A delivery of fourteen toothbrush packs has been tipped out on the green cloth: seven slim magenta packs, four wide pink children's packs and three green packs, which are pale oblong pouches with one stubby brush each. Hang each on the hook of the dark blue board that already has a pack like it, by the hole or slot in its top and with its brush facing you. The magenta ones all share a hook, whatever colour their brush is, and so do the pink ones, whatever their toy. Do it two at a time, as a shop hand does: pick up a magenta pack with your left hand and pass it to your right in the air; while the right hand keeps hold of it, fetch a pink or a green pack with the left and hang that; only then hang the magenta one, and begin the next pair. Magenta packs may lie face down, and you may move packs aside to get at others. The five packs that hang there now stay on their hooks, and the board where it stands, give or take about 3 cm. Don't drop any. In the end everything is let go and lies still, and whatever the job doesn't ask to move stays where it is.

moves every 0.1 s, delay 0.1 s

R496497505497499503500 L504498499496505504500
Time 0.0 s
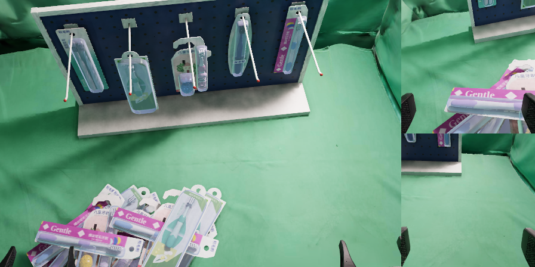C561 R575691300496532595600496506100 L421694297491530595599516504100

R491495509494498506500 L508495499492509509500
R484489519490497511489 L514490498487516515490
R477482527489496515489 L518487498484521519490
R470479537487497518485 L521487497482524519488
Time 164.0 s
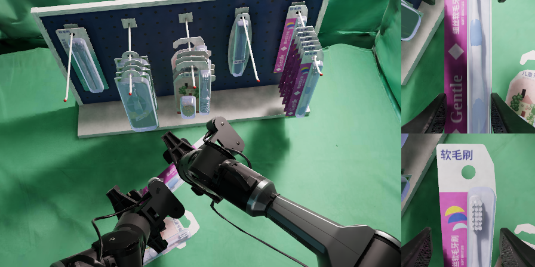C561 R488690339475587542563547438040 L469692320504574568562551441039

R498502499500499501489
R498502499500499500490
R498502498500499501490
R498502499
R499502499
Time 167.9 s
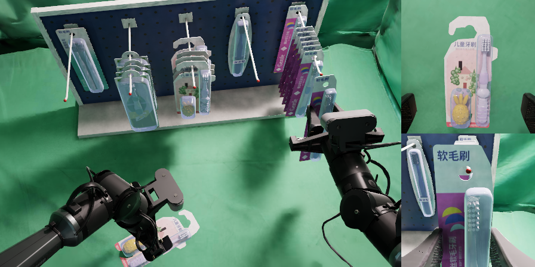C561 R553662356488524596599501512040 L472703311519598511551500414099

R503500504
R503500504
R503500504
R503499503
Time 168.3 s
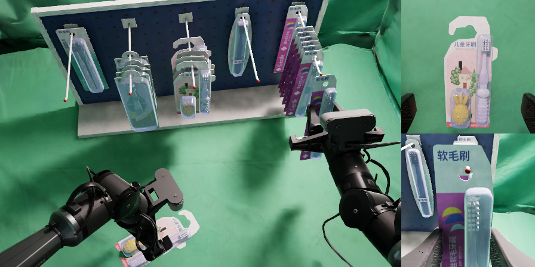C561 R554662357489524596599500512040 L472703311519598511551500414099

R502499502
hold
hold
hold
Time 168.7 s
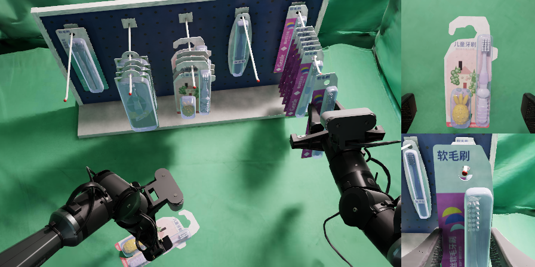C561 R554662357489523597599499511040 L472703311519598511551500414099

hold
L501515502496500506500
L502529503491500513500
L503541503491501515500
L502544502493501514500
L502538501497501509500
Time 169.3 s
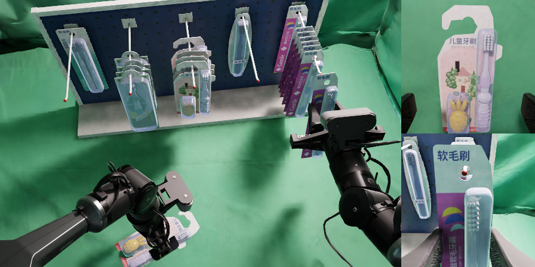C561 R554662357489523597599499511040 L472715311505600498551496414099

L503532502500501504500
L504523504
L502520502
L501513501
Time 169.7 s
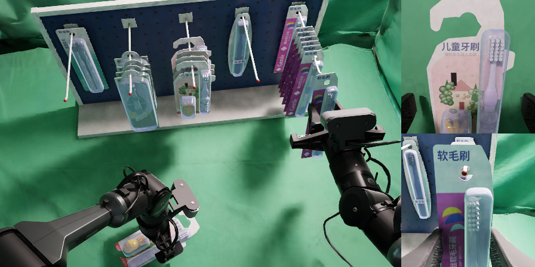C561 R554662357489523597599499511040 L473723311501600497550497414099

L500507500
L500503500
L500502500
L500502500
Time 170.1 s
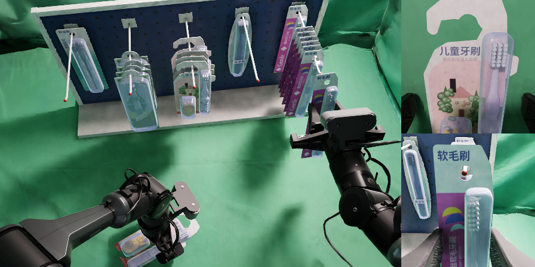C561 R554662357489523597599499511040 L473725311502600497550497414099

L500502500
hold
hold
hold
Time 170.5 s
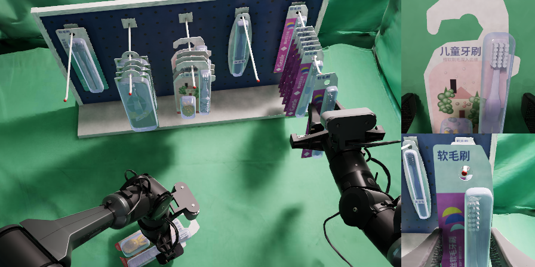C561 R554662357489523597599499511040 L473725311501600498550498414099

hold
hold
L500500500500500500472
L500500500500500500472
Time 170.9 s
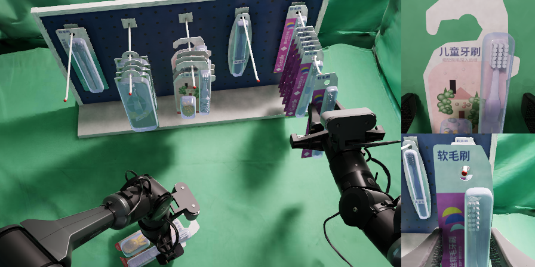C561 R554662357489523597599499511040 L473725311501600498550498413086

L500500500500500500485
L500500500500500500489
L500500500500500500489
L500500500500500500489
L500488500
L500476500500499499490
L504470505504497489490
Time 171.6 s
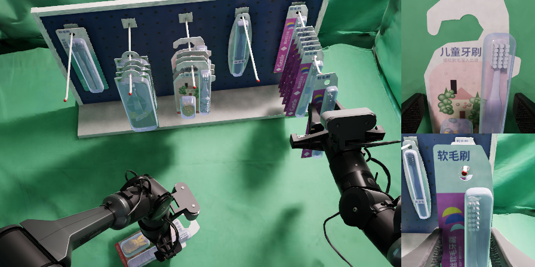C561 R554662357489523597599499511040 L473724311501600498550498413083

L508467509508495480490
L512466514513493471490
L515465517516491467490
L519463522520489467490
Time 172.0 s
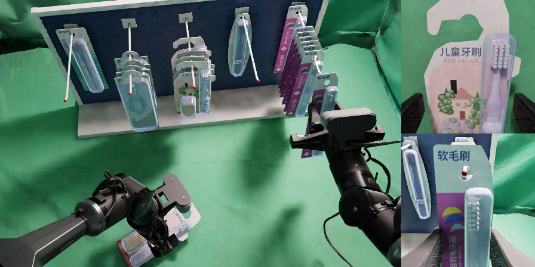C561 R554662357489523597599499511040 L475714314526596511555494417083

L522460525522487467490
L523457528525485471490
L521455531528483474490
L520452532530480476490
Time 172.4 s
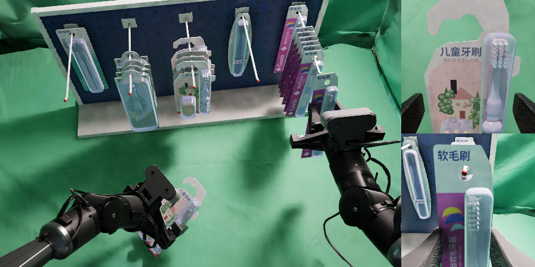C561 R554662357489523597599499511040 L482703321550577540565496425083

L518450532531480478490
L516447533530478479490
L515444533529477478490
L513441531526471481490
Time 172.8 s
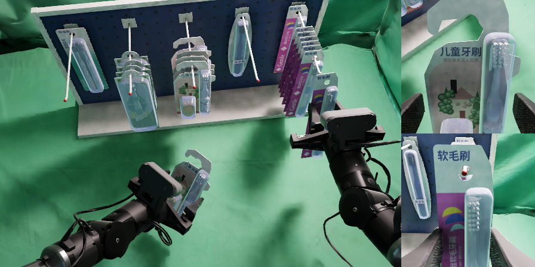C561 R554662357489523597599499511040 L489688331552546572580503440083

L510443528521467485490
L507446525514463490490
L504449523509460493490
L501461518505464497490
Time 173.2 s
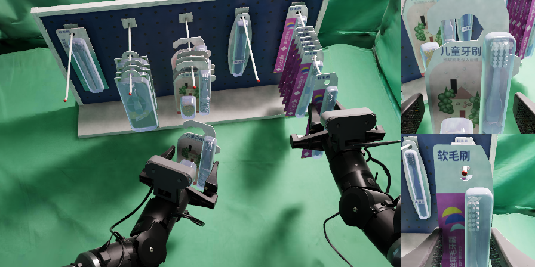C561 R554662357489523597599499511040 L495671339526523594596500473083

L498472514501468499490
L496485517500479500490
L497493520500488500490
L498497521500494500490
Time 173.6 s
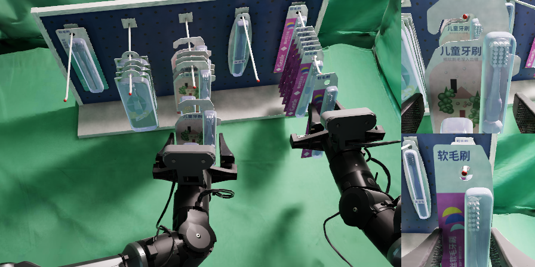C561 R554662357489523597599499511040 L495666344500522598600501500083

L498498521
L498497514
L501496508
L503495505
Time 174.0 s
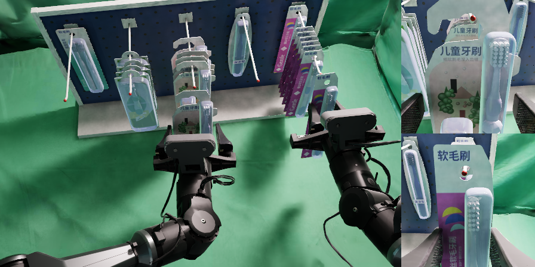C561 R554662357489523597599499511040 L493667348495522597600501504083

L503494504
L503495504
L503495504
L502496503
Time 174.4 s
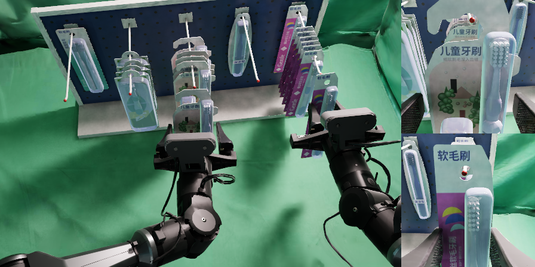C561 R554662357489523597599499511040 L494666349496522597600501504083

L501497502
hold
hold
hold
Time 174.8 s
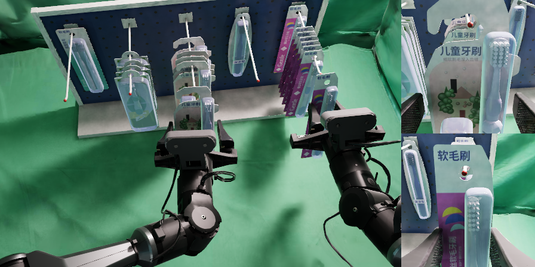C561 R554662357489523597599499511040 L494665349497522598600500504083

hold
L500503506
L501505513500500502490
L501506517
L500506518
L500506517
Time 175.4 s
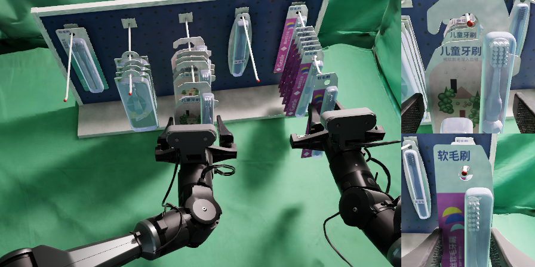C561 R554662357489523597599499511040 L494667354496522597600502504083

L500505517
L500505520503500500490
L499505523505500500490
L499505528509500499490
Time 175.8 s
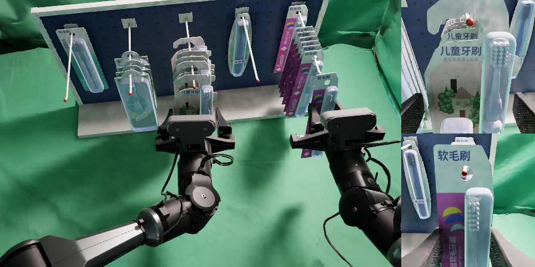C561 R554662357489523597599499511040 L493670360495520598600503504083

L499504530511500499490
L499503527511500499490
L499503523509500499490
L499503514505500499490
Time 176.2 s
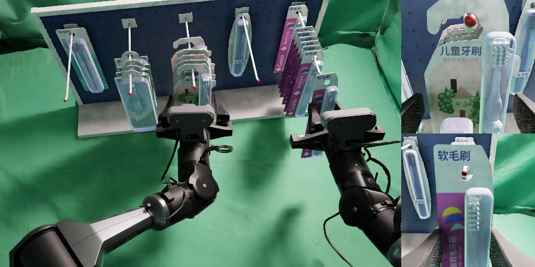C561 R554662357489523597599499511040 L493671370497509600600503503083

L498502507
L498502502
L498502500
L498502500
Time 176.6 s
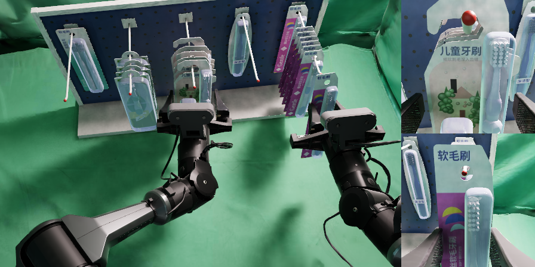C561 R554662357489523597599499511040 L493671371497507600600503503083

L498502500
L498502500
L498502500
L498502500
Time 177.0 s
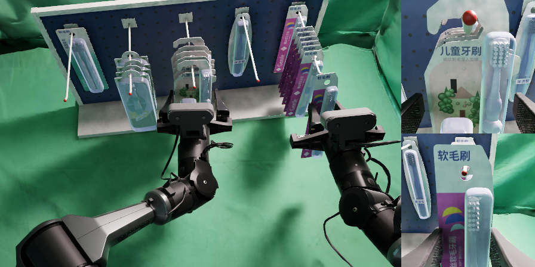C561 R554662357489523597599499511040 L493671371497507600600502503083

L498502500
L498502500
L498502500
L498501500
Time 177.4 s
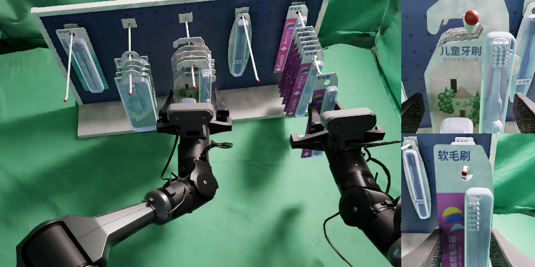C561 R554662357489523597599499511040 L493671371497507600600502503083

hold
hold
L499501500500500500517
L500501500500500500517
L500501499500500500511
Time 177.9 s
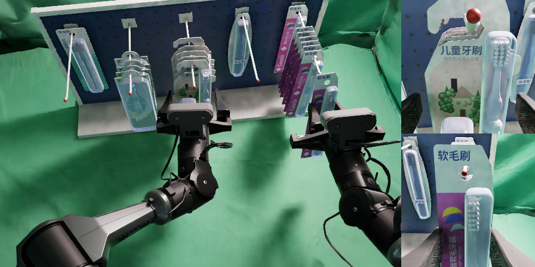C561 R554662357489523597599499511040 L492672372496507600600502504098

L501499499
L502498499
L502497499
L503497486
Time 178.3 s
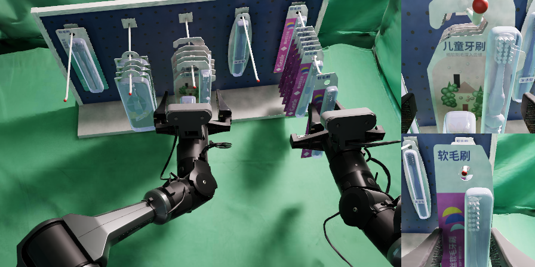C561 R554662357489523597599499511040 L492672372496508600600502504098

L505496472
R499503506 L504496461
R498506512 L501494457
R498506516 L497494464
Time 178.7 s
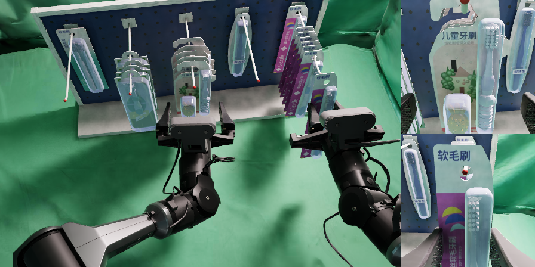C561 R554663359489524596599499511040 L494672361497507600600504503098

R499504517 L495495471
R499503518 L495496484
R499503518 L497496492
R499503520503500500490 L499496497
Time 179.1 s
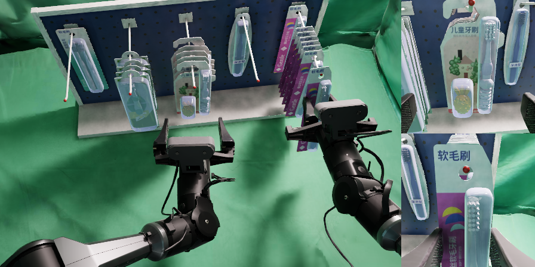C561 R553666365489524596599499511040 L492672355496507600600503504098

R499503522505500500490 L499496498
R499501526510500501490 L500496498
R498500529513500501490 L500496498
R498500527512500501490 L500497498
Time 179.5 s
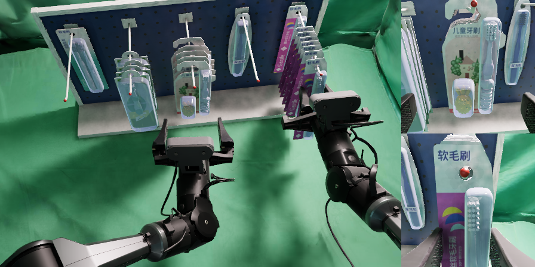C561 R552667373489516598599499511040 L492671354496507600600503504098

R498499523510500501490 L500498499
R499499513506500501490
R500499506
hold
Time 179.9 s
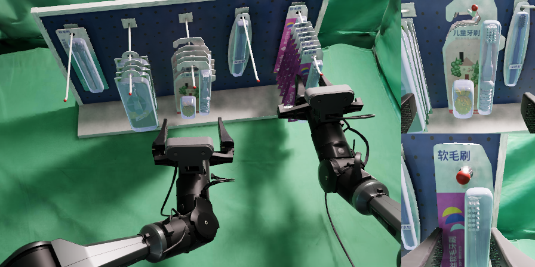C561 R551668379489508599599500511040 L492671354496507600600502504098

hold
hold
hold
hold
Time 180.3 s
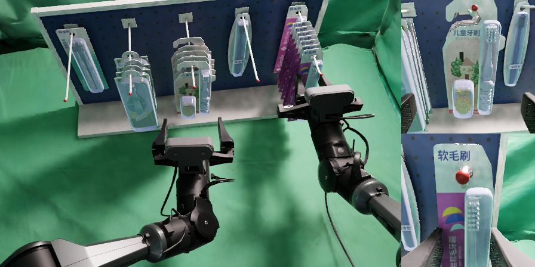C561 R552668379489508599599499511040 L492671354496507600600502504098

hold
R500499500500500500530
R500500500500500500530
R500500500500500500520
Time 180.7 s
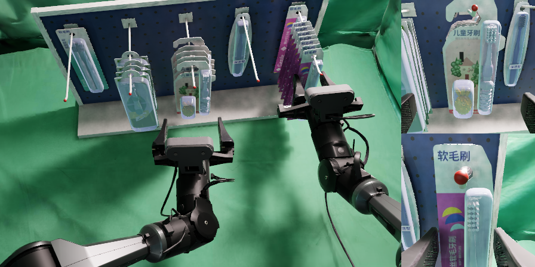C561 R552668379489508599599499511065 L492671354496507600600502504098

hold
hold
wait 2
R501500486
R502501472
